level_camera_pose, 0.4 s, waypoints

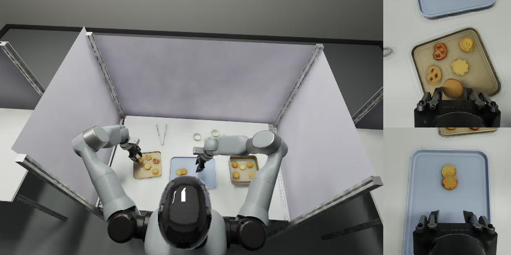R 40 1320 583, -28 96 0, 0 0 100, 51. L -329 1333 648, 23 97 -6, -23 -1 -97, 42. Camera 1387, 1 83 56, 100 -1 0
R510830396472596500500500600051 L418833412523597494477499403042

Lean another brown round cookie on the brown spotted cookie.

R548827400485599500499500600052 L445832405511599494478496403039
